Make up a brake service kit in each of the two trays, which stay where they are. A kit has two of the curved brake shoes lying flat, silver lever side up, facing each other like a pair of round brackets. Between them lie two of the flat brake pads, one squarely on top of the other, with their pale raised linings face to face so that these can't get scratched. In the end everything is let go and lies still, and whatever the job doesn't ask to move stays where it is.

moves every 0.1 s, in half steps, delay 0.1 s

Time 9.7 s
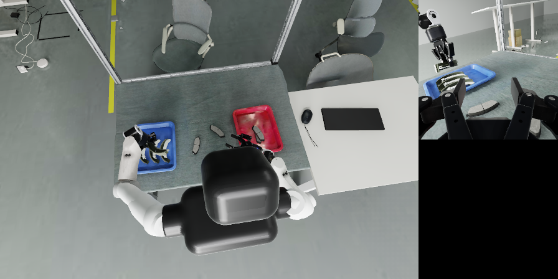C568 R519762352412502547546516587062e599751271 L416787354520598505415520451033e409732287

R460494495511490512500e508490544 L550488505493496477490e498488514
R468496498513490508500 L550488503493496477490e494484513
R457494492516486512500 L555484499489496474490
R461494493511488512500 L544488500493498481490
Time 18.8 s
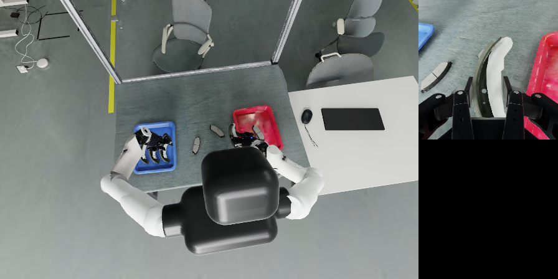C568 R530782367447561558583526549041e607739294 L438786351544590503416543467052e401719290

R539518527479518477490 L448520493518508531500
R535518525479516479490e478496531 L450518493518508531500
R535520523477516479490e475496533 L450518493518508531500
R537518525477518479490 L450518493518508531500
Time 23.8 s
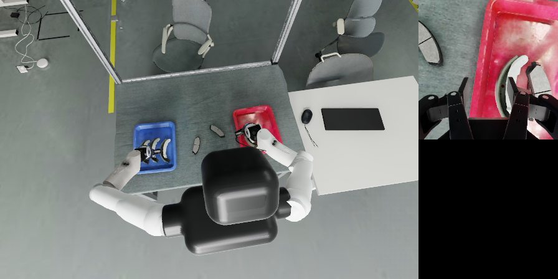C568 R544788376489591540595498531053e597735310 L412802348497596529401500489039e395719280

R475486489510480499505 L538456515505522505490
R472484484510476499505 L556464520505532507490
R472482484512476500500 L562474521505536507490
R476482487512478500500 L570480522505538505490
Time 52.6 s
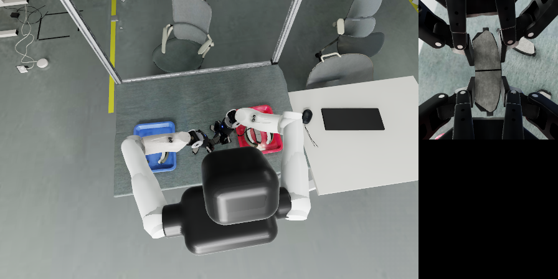C568 R506777356462591482457500590036e576696338 L498777352537591521450500587036e424704318

L500504498500500500466
hold
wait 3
R500498500500500502522
R500498500500500502522
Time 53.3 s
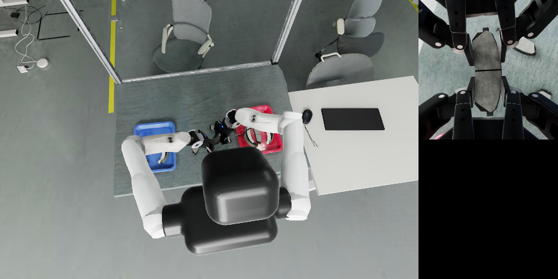C568 R506777356462591482457500590037e576697338 L498777352537590522450499587036e424704318

R500500500500500500519
R504504501500500498505 L502496502
R504502499 L502496502
R504502499 L501496504
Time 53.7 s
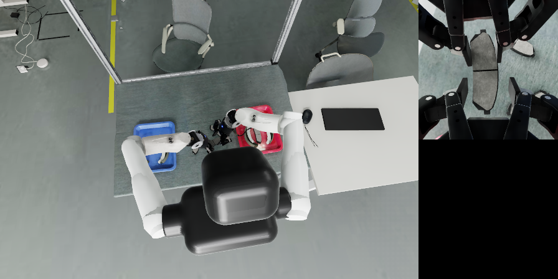C568 R505776356461590482457499590057e576696338 L498778351536591521450500587036e424704318

L502496502
R508488503
R511476506
R518462515500506502500
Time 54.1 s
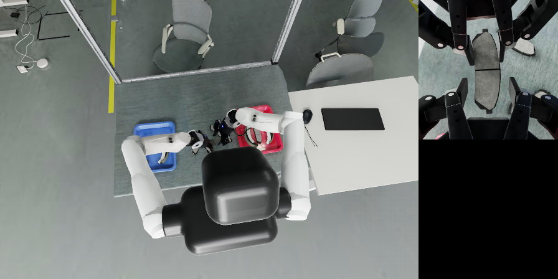C568 R506775356461591482457500590057e577695338 L498777352536591521450500587036e424704318

R523456521501510504500e520448503
R518478533503522506500e520462501 L488502500500496500490
R511498540505530509500 L474504498498492500490
R506520529501530510500 L450510497498482500490
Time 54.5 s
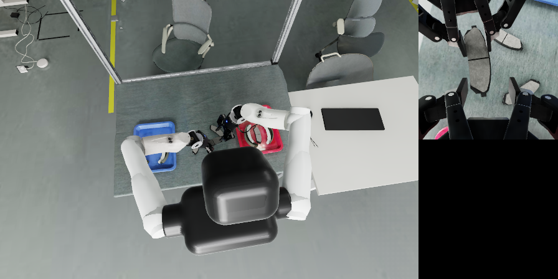C568 R509769361456589488468497595057e581689338 L497777352536591522449500586036e423704318

R505526525499530510500 L434516497500474500490
R502520518499524508500 L442516496500480500490
R502520518499522506500 L440516494498480500490
R499520522501524508500e503514496 L432516495500476500490
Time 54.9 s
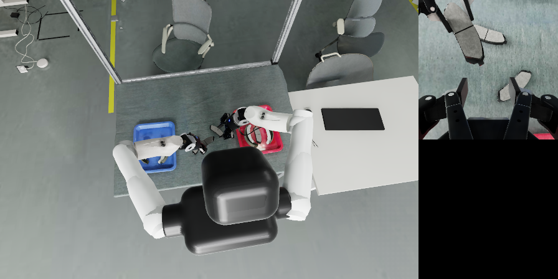C568 R510773366450587497486495599057e584693337 L487779352533591526438500579036e416705314

R499522520501524508500 L428516494500474500490
R501524520501524508500 L430516494498476500490
R501524520501526510500 L428518494498474500490
R502524518499524508500 L428516494500474500490e462514456
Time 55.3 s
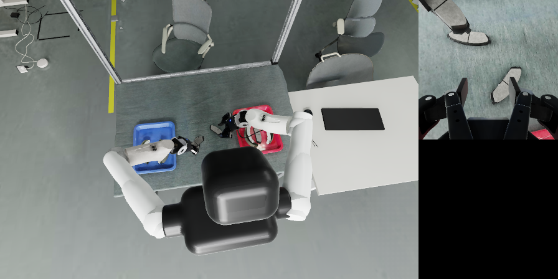C568 R509777371445583508503493600057e585696337 L475782351528591532426500567036e408706307

R501524520499524508500 L428516492498474500490e464516455
R499522522501526508500 L426520492498474500490
R498522518499524508500 L430520492498476500490
R496522518499524510500 L428518492498474500490
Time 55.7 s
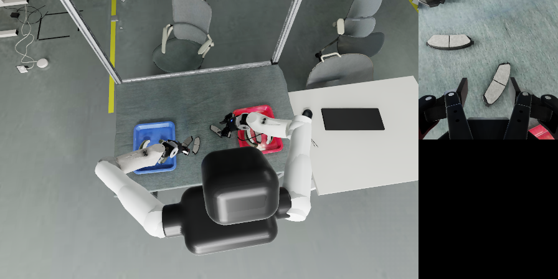C568 R510782377443580520525493597057e586702335 L459785351522590537414500551036e401708298

R497524520501524510500 L424518494500472502490
R498524516501522508500 L426518494500474502490
R498524518501524508500 L426518494498474500490
R495524520501526510500 L422516495500472500490
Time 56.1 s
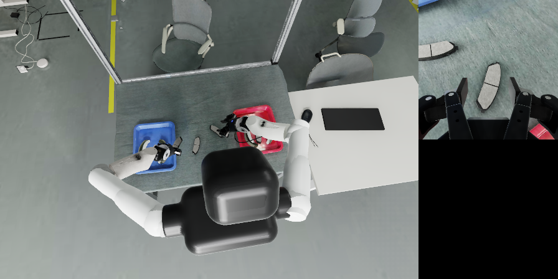C568 R510786382443576531542494591057e585708333 L446788350515591540406501535036e396708292

R496524518499524510500 L426516494500474502490
R496526516499522508500 L428518492498476502490
R496526518501524508500 L426518494498474500490
R496526516499522508500 L426516494500474500490e487510466
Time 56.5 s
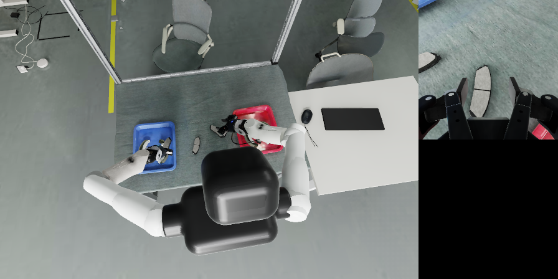C568 R510790387445572542558496582057e583714332 L432791349508591542401501517036e393708286

R495530509499516506500 L436514493500478502490e490510470
R495530505499510504500e482536485 L449516489498482502490
R494530501499506504500e484532486 L459512492498486500490
R496528499497506504500 L464510495500488500490
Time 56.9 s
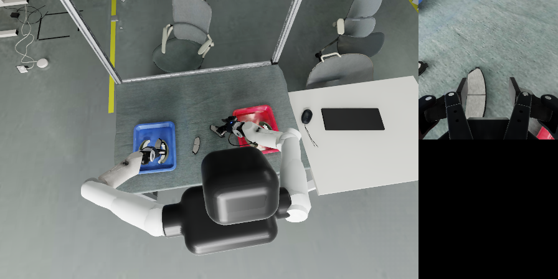C568 R510795390447570548566498575057e579719329 L420793349502591542400501503036e391709281

R496520499 L470508496500490500490
R494512499500502502500 L478506497500492502490
R496512499 L482504498
R496514497 L484504498500496500490
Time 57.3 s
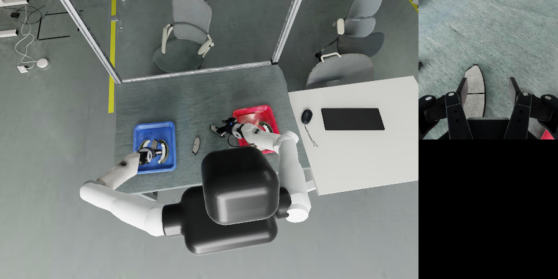C568 R510799390448570549568499573057e577722328 L416794348499591542400500497036e390709280

R496516497 L482504498500494500490
R494516497 L482504498500494500490
R495514495 L484504498
R497508495 L490502499
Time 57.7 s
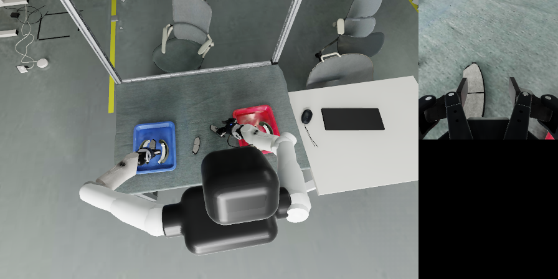C568 R510802391448569550568499573057e575724327 L413795348498591542400501494036e390709279

R499504496 L494502499
L496502499
R496502497 L496502497
hold
R496502497
hold
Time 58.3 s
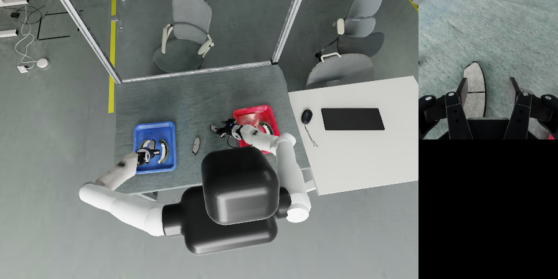C568 R510803390448569549568500573057e575725327 L413795348498591542400500494036e390709279

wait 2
R501502490 L498510502500498500490
R503504480 L496520501
R508514469 L500542502
R511520463 L500560502
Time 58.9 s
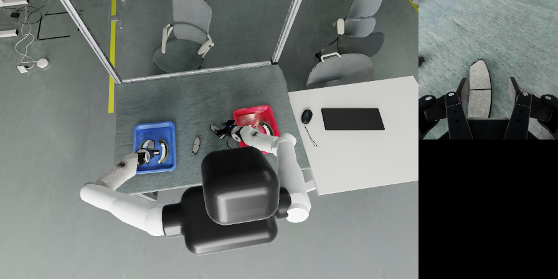C568 R509803388447569549568500573057e576725327 L412797348497590542400500493036e390710279

R510520473 L504562499
R508516487 L505556495
R505514497 L505540497
R502518498 L505526497
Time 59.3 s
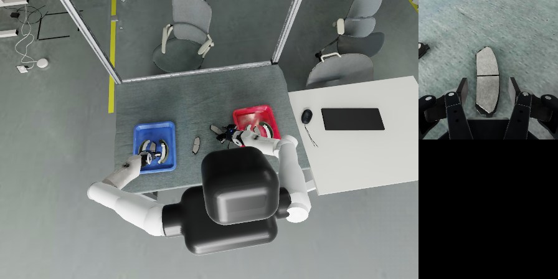C568 R510807383447569549568500573057e578727325 L411808349497590543400501492036e394717281

R498516498 L504512499498500500516
R498512498 L502506498498500500516
R500508500 L502502498500500502514
R500508500
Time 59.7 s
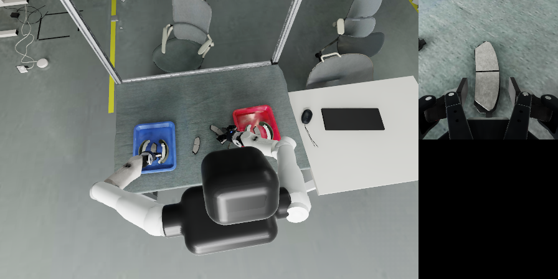C568 R511809383448569549568500573057e576728324 L411811349497591542400500492049e395718282

R500510500 L504494499
R498510498 L502484498
R498506498500502500460 L500462498
R498502498500502500460 L498446500
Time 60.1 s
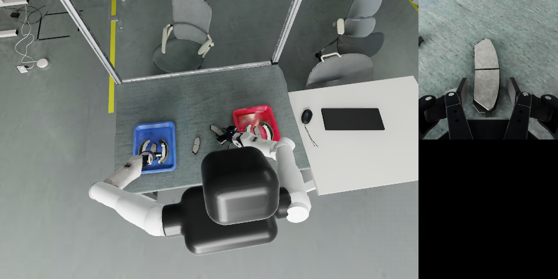C568 R511811383448569549568499573051e575729323 L412808348497591542400500492050e394717282

R500500500500502500460 L504436503501500494500
R500500500500500500465 L510432503501500490500
R500500500500500500465 L520444501504500484500
R500500500500500500465 L528458502505498478500e487492474
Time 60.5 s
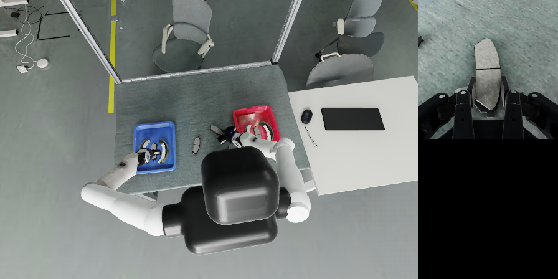C568 R510811383448569550569499573036e575730323 L414796349502591542400506493050e390711279

L536470499506498475500e491502477
L543480494504498472500
R500486500 L543482494504498472500
R500474500 L543480498504498470500
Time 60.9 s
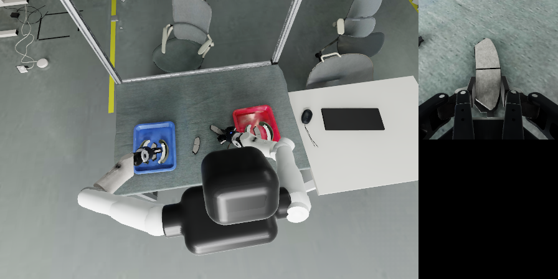C568 R510811383448569550569499573036e575730323 L421790349516587546403522492050e389710275

R503446506 L541482496504498472506
R503426508500502502490 L537482497503498476506
R504436513 L527488496502500482500
R501440506497502510490 L531486498505500480500
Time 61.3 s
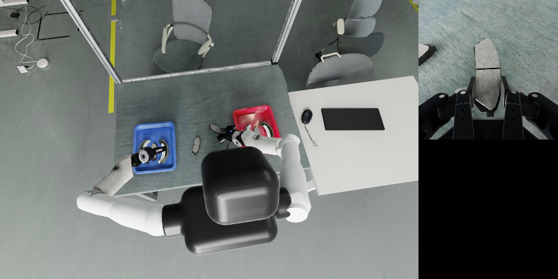C568 R510802381448570549569501573036e582725326 L431785349534580549410543492055e388710273

R495436493492504515490e540484499 L541482498504498474500
R491444489485506520490e540494491 L545480496504498470505
R489462480480508526490 L545480498504498470505
R487472474478508529490 L545482496504498470505
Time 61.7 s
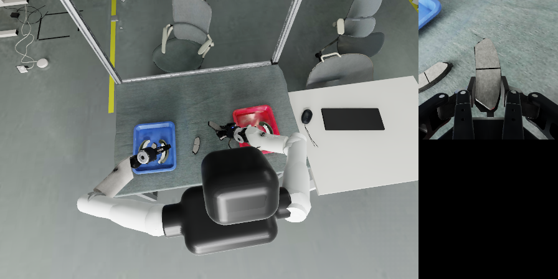C568 R508792380442568545570512571036e588721326 L438781349546572552419558493057e388711271

R485470474480508530490 L547480496504500470500
R487470476480508530490 L547482496504500470500
R483472474478508529490 L547482498504498470500
R485472476478508527490 L545484498504498472500
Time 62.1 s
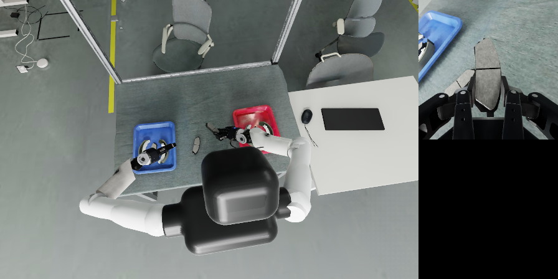C568 R504785373429560537567541562036e593724322 L448776349562556555435576495062e389714270

R483470474478506529490 L545482498504498472500
R485470474478508529490 L545480498504498470500e515534490
R485472474478508529490 L545482498504498470500e517536490
R485472474478508529490 L547486494502498470500
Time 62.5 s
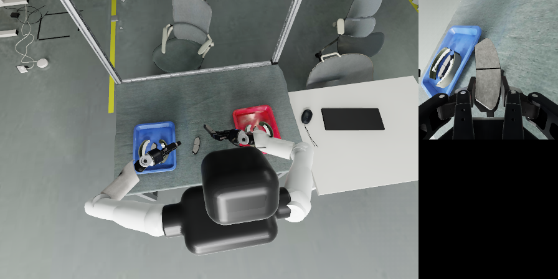C568 R501780368421552532561561551036e595726320 L456771350570541558450587498062e391719269

R485472476478508529490 L547482496504498470500
R483472474478506529490 L547480498504500470500
R483472474478508529490 L547482498502500470500
R485470474478508529490 L547482498504498470500
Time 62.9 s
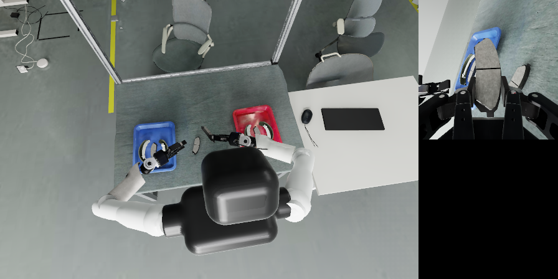C568 R497774361412538528546582534036e597730315 L466766349577521560473596501062e395726268

R485472474480506528490 L545482498504498470500
R492482485488504516490e503520478 L529492498500500482500
R492484487488504514490e501520478 L520496499500500488500
R488480482487506518490 L520492501502500488500
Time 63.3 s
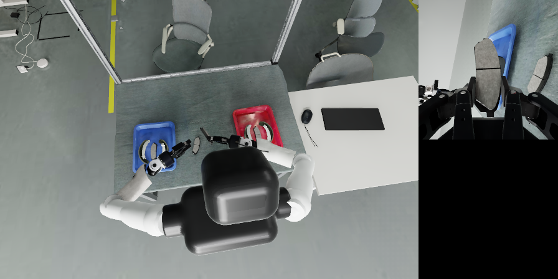C568 R494769357408527528534592522036e598733311 L473762349579506561490599503062e399731269

R487480480487504518490 L522492499502500488500
R491488489492502511490 L512496500501500494500
R493488493495502509490 L506502501
R493484493492502511490 L504502501500500498500
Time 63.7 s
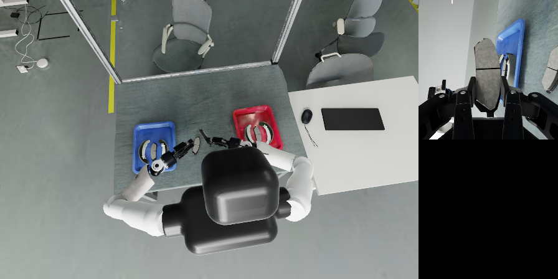C568 R493767354406521528525596514036e598736308 L476761349579501561496600505062e401733269

R491484491492502513490 L506500501e509512493
R491484491492504513490 L506500501498500498500e509512491
R491486491492504511490 L506502499
R493488493495502509490 L505500497
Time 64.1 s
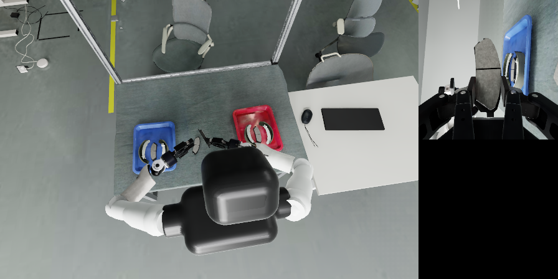C568 R491765352406515529518598508036e598738306 L477761350579499561497600505062e402735268

R496490497497500506490 L504500499
R498492500
R500494502
R499494504
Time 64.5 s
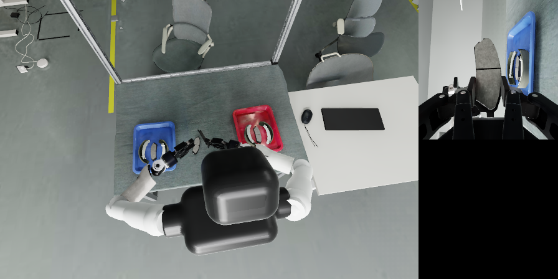C568 R491764351405513529515599505036e598738305 L477761350579499561497600504062e403735268

R499494504
R499494504
R500496502
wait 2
R493488491492504511490
R489480480485506522490
R487486478485504518490
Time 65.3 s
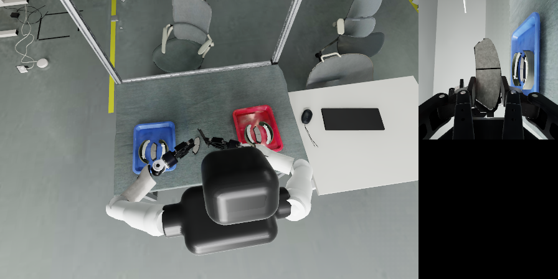C568 R490762351405508530510600502036e597739304 L477761350579500561497600504062e403735268

R492494485490502511490
R497496494495500505490
R499500496
hold
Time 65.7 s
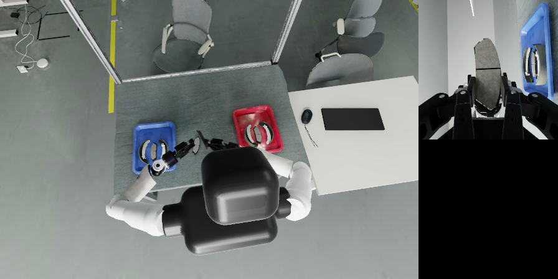C568 R489760349405504531502600496036e597741302 L477761350579500561497600504062e403735268

hold
L506500503500500498500
L513500508
L522500517
L525500522
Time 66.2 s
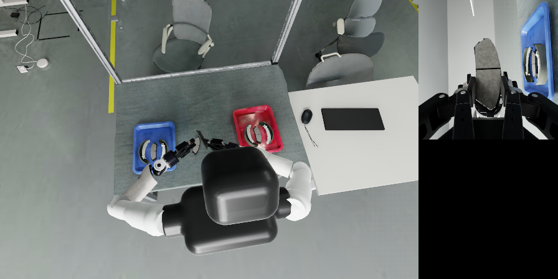C568 R489760348405503531502600496036e597741302 L479761350579499561498600504062e404736269

L522500517
L518500515
L514502512
L514502512
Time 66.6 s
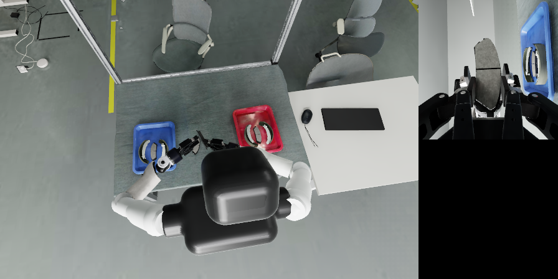C568 R489760348405503531502600496036e597741302 L483760354579499561499600504062e407738272

L513502510
L511500508
L509502507
L509504509
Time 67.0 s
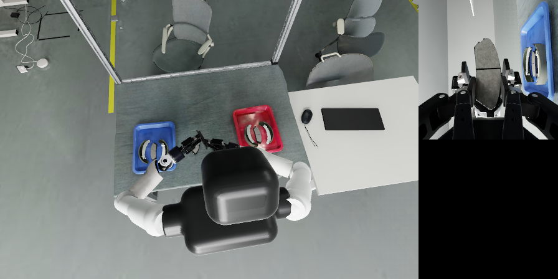C568 R489760348405503531502600496036e597741302 L486760356579498561499600504062e408739274

L505502507502500500460
L502502502502500500460
L500504500500500500460
L500500500500500500464
